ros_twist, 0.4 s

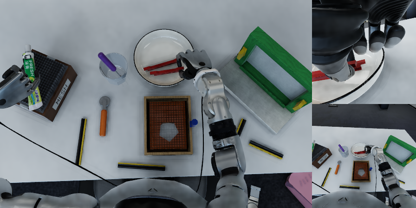R 402 -60 48, 0 47 -88, -98 -17 -9, 7, tips 9 -82 132, 6 -102 132, 13 -74 87, 27 -78 83, 40 -81 75. L 326 339 169, 79 18 -59, 25 -97 3, 54, tips -9 62 136, -10 131 133, 5 79 82, 19 82 79, 34 82 75. Camera 61 -6 947, 25 1 -97, 4 -100 0

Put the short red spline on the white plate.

right_twist: {linear: {x: 0.003, y: 0.000, z: -0.030}, angular: {x: 0.00, y: 0.00, z: 0.00}}
right_gripper: {position: 0.000}
right_thumb: {thumb_x: 0.000, thumb_y: 0.000, thumb_z: 0.000}
right_index: {index_x: 0.000, index_y: 0.000, index_z: 0.000}
right_middle: {middle_x: 0.000, middle_y: 0.000, middle_z: 0.000}
right_ring: {ring_x: 0.000, ring_y: 0.000, ring_z: 0.000}
right_little: {little_x: 0.000, little_y: 0.000, little_z: 0.000}
left_twist: {linear: {x: 0.000, y: 0.000, z: 0.000}, angular: {x: 0.00, y: 0.00, z: 0.00}}
left_gripper: {position: 0.058}
left_thumb: {thumb_x: 0.000, thumb_y: 0.000, thumb_z: 0.000}
left_index: {index_x: 0.000, index_y: 0.000, index_z: 0.000}
left_middle: {middle_x: 0.000, middle_y: 0.000, middle_z: 0.000}
left_ring: {ring_x: 0.000, ring_y: 0.000, ring_z: 0.000}
left_little: {little_x: 0.000, little_y: 0.000, little_z: 0.000}
